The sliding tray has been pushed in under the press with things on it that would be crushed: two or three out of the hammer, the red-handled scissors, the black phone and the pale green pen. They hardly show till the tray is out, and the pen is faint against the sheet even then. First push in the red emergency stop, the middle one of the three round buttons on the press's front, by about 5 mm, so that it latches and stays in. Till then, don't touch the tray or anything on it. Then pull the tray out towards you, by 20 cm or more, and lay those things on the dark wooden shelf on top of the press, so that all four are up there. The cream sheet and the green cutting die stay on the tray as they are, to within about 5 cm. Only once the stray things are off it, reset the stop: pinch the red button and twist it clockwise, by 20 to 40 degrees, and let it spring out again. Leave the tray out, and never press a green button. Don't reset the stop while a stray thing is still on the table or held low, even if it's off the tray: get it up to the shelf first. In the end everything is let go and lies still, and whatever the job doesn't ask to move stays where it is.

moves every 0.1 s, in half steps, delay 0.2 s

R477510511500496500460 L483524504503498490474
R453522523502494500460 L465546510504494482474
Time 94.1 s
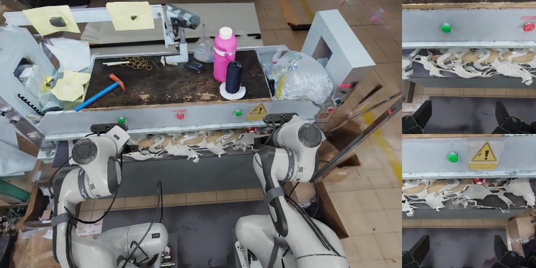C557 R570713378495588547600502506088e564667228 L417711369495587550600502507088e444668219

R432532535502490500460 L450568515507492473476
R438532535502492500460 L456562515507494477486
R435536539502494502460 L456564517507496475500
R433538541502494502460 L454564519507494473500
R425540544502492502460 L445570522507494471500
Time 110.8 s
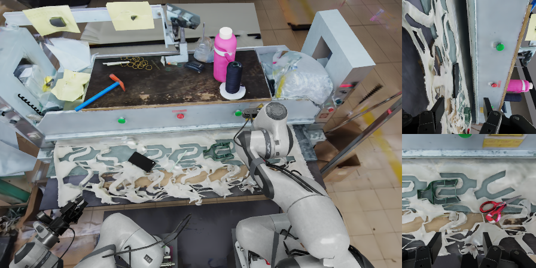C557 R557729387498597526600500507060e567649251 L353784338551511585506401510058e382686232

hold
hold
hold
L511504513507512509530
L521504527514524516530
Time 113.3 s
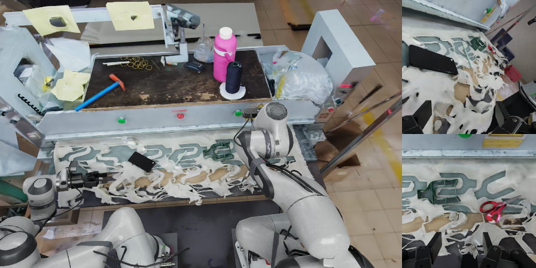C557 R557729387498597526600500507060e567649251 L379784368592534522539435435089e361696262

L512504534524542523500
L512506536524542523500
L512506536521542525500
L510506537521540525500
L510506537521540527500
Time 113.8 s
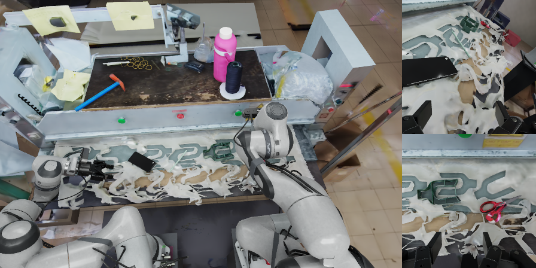C557 R557729387498597526600500507060e567649251 L384784374589546506530451418089e360696270

L508506539523540527500
L506506539523540529500
L503506541523538529500
L503508545523538531500
L503508545524538533500
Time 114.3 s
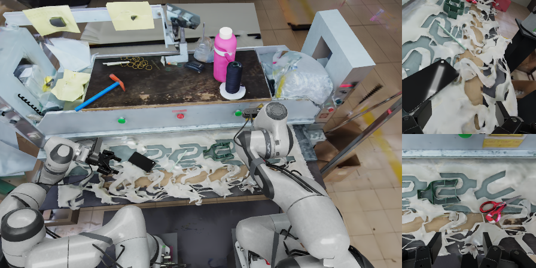C557 R557729387498597526600500507060e567649251 L392784382579561489511469405089e360694281

L501506544524538533500e506490539
L501506542524538535500e508486537
L503506541524538535500
L504506539524538535500
L502508536524538535500
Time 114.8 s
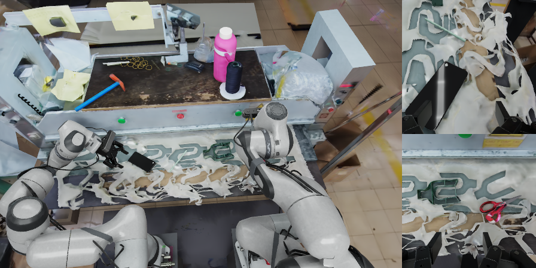C557 R557729387498597526600500507060e567649251 L397785391564575482490485402089e361693290

L500510534524538535500
L498514532524536535500
L497516530524536535500
L499522530524536533500
L501528528524534533500
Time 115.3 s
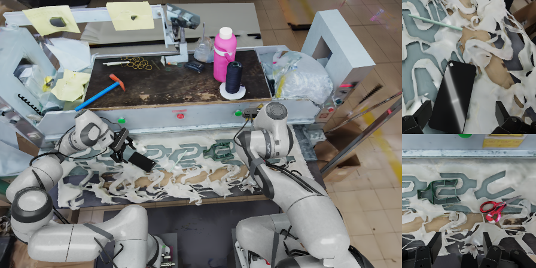C557 R557729387498597526600500507060e567649251 L403786397545587480466496406089e363689296

L500538522517522524500
L498542514510512517500
L491544509507504511500
L485542508505498509500
L485536510503496506500
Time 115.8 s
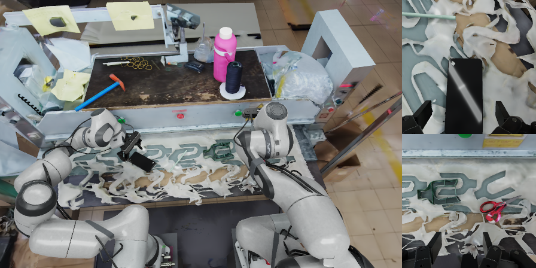C557 R557729387498597526600500507060e567649251 L408792401530594483450500413089e365687301

L485530512503496506500
L486526515503496506500
L490524515504496504500
L490524515504494504500
L492524515504494504500
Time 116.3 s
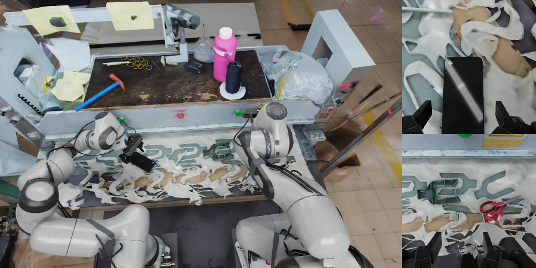C557 R557729387498597526600500507060e567649251 L409797400529594483449500414089e365688303

L490520515504494504500
L488516515504494504500
L488512515504494504500
L486510517504492502500
L486508517504492502500
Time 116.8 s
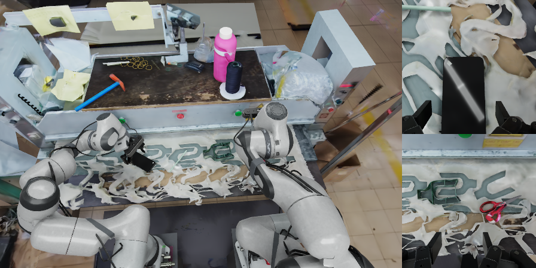C557 R557729387498597526600500507060e567649251 L410800400528594482448499414089e366688304

L486508515504492502500
L489506513504494502500
L493504511
L495502508
L497500506
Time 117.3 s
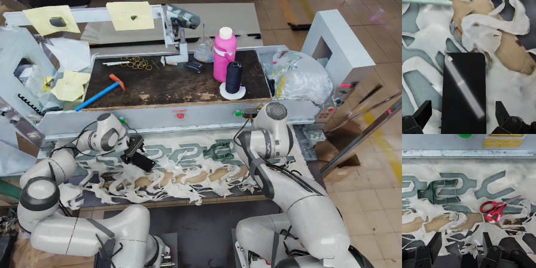C557 R557729387498597526600500507060e567649251 L409801401526595484450499413089e365689304

hold
hold
hold
L502496498
L502496498
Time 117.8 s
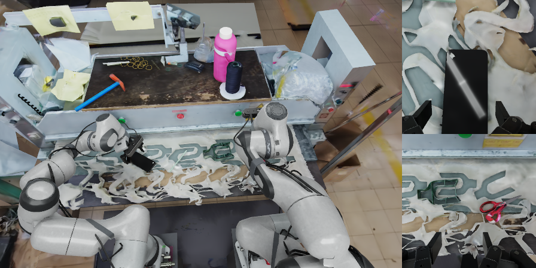C557 R557729387498597526600500507060e567649251 L408801402527595485452500413089e365691303

L500496498
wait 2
L498500496
L498500496
R515528508502516500500 L503516494
R529552513502530498500 L509534491498504500500
R530556517504530498500 L509538491
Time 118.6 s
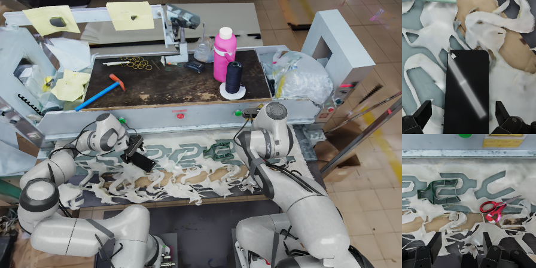C557 R557729387498597526600500506060e566649251 L408801402527595486451501413089e364691303

R538570524504536496500 L515546492
R543576529504540496500 L519550496
R539564527504534496500 L518544500
R543570529505538494500 L516538502
R547574531505540494500 L514534504
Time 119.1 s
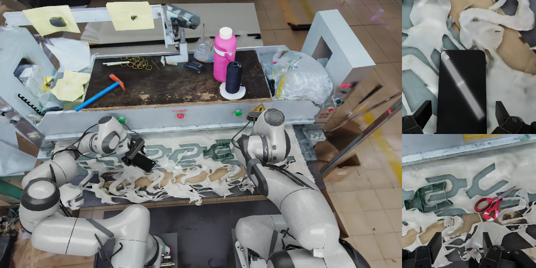C557 R562739388503596526599501486060e562647255 L409806400527595484450499414089e364693304

R539562527505534494500 L510526503
R541570529505536494500 L509520505
R545574531505540494500 L508516505
R539562529505534494500 L508514505
R539570529505536494500 L506512505
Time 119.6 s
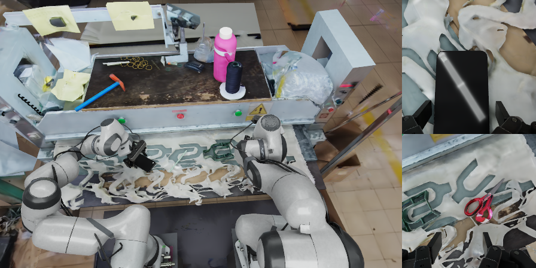C557 R568751391510596526593500464060e558643264 L410810400527595484449500414089e363695305

R541576531505540494500 L506512505
R535564528504532496500 L506512505
R535572528504534496500 L506512505
R539576533506538499500 L506510503
R531562532506532499500 L504506502
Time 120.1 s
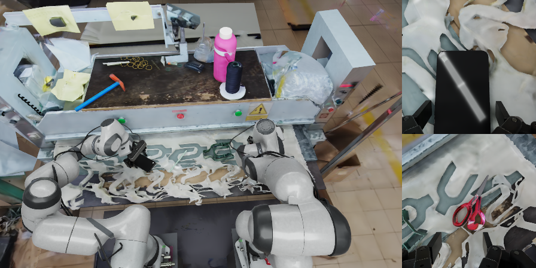C557 R575763394519595524582498442060e554640278 L411811400527595484449500414089e363695305

R530570536506534501500
R532574540506538501500
R524558539506530501500 L496498500
R518560538506524503500 L496498500500500502460
R516560540506520503500 L496498500500500502460
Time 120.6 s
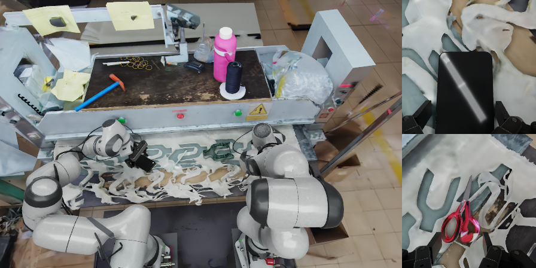C557 R582774395526594521568498426060e555640291 L412812400527595484450500413089e364695306

R518564538506518503500 L496498500500500502460
R518568538504518504500 L500502500500502500460
R510560535503512506500 L502504498500500498460
R506550535503506506500 L502504498500500498460
R503536530 L502474498500500498460
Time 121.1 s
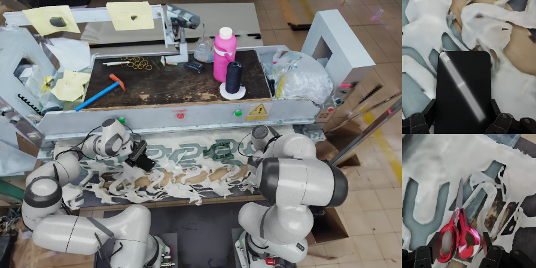C557 R588785398531594518555498417060e563641306 L411811400526595484450500413074e364695306

R503528525 L502444498
R504524521 L502418498
R506522519 L506392497500498498490
R506522519 L507380489496496502490
R504522519 L508378483496492504490
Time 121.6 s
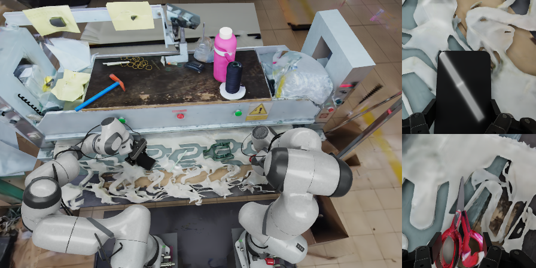C557 R588790400530594517553499415060e570643313 L412808402527595486451501413074e364694306

R504524517 L516382482494486503490e516440464
R504524517 L524384481494480503490e518440464
R504524517 L528390481494476503490
R502524516 L532392481494474501490
R502524518 L532394481492474501490
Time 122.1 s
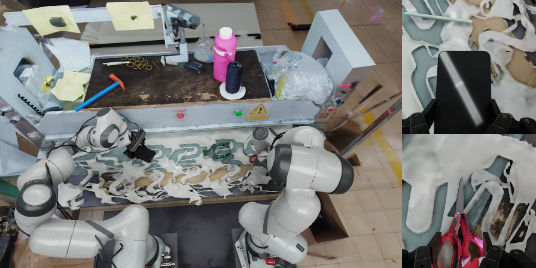C557 R590793401530594517553498415060e573645316 L415788405529595490458503409074e366687301

R500524518 L532396481492474503490
R500524518 L532396483492474503490
R500526518 L532396483494474503490
R500526516 L532398483494474503490
R496520516 L532398483494474503490
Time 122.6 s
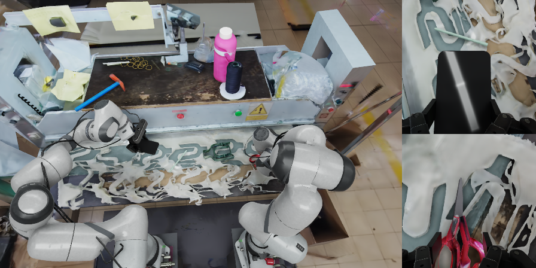C557 R591796402530594517553498415060e575646319 L423771406532595495474504403074e368680297

R494516515 L532398483492474503490
R492510515 L530400483492474503490
R492508513 L532398485492472503490
R494506513 L532398485492472503490
R495506511 L530400487494472503490
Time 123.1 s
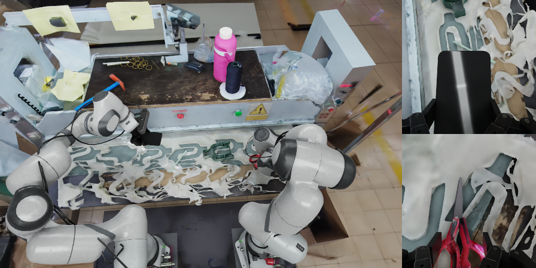C557 R592798402530594517553499415060e577647321 L430754408533594500491503400074e372673293

R495506509 L529398489493474505490
R495506506 L529398491494474503490
R498504504 L527402491492474503490
L517424490492480503490
L513434489492484503490
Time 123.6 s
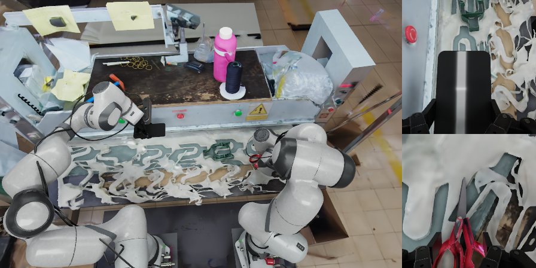C557 R591799404529594518554500416060e578648322 L437738409533594506508503400074e376667291

L511442489492486503490
L511444487494486501490
L510446487494488501490
L508450485494490501490
L506456485494492501490
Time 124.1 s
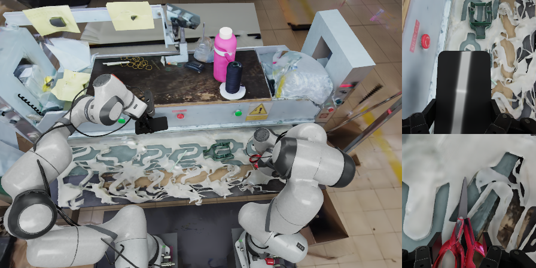C557 R591799404528594519554500416060e578648322 L441729410532595509518503402074e380663290

L506460487494492501490
L506462487494494501490
L506462485494494501490
L506464485492494503490
L502468484492496503490
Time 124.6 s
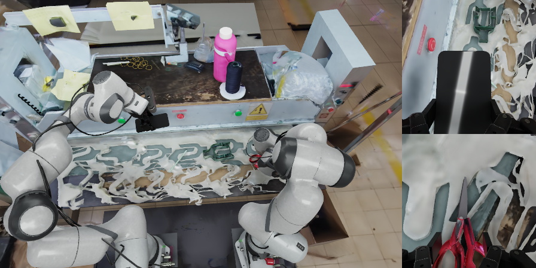C557 R591799404528594519554500416060e578648322 L442724410531594510523503403074e381662289

L500474484494498503490
L500478484494498501490
L500480484494500501490
L500480484494500501490
L500480484494500501490
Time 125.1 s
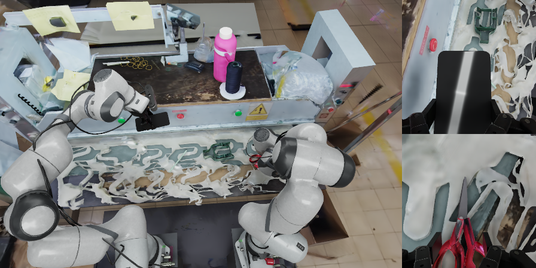C557 R591799404528594519554500416060e578648322 L443722411530595510525503403074e383661289

L499482488
L499488492
L498494496
hold
hold
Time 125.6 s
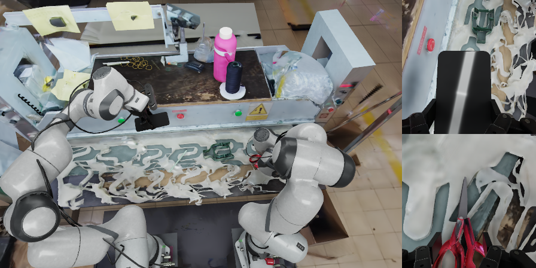C557 R591799404528594519554500416060e578648322 L443720409530595508526500403074e384659289

hold
hold
hold
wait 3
L503502530500496498490
L507504559500490498490
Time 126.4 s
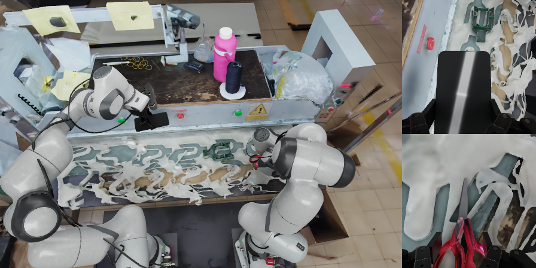C557 R591799404529594519554500416060e578648322 L443720408529595508526500403074e385659289

L510504588500486498490
L516504606502484500490
L519502615502482502490
L519500617502480502490
L517496617502478504490
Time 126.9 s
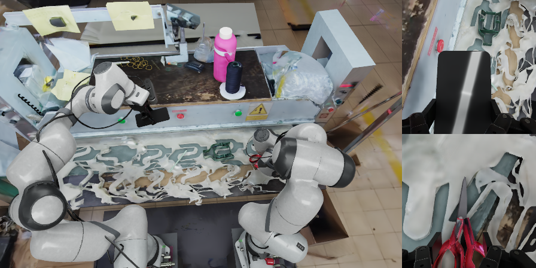C557 R591799404529594519554500416060e578648322 L443721416531595508529499404074e386659295

L515496618502476504490
L513496616502476502490
L511496616502478502490
L511496616502478502490
L511498614502478502490
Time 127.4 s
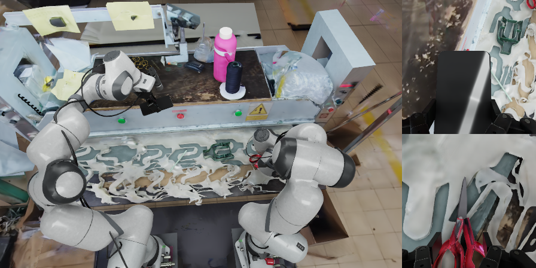C557 R591799404529594519554500416060e578648322 L446722436529595511539499408074e395658312

L512504612502478502490
L510510610500478502490
L509516604500478500490
L509518583498482500490
L507534563498488498490
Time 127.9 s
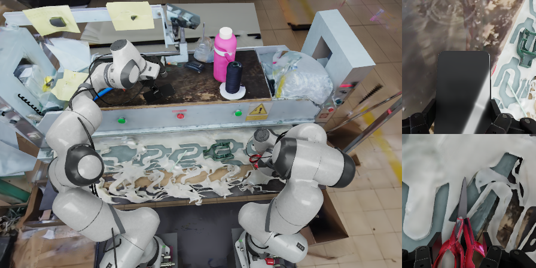C557 R591799404529594519554500416060e578648322 L447720454527595516549501413074e402662325

L503544547496490498490
L502550538498492500490
L500548534498492500490
L505542531500494500490
L507536531500494500490
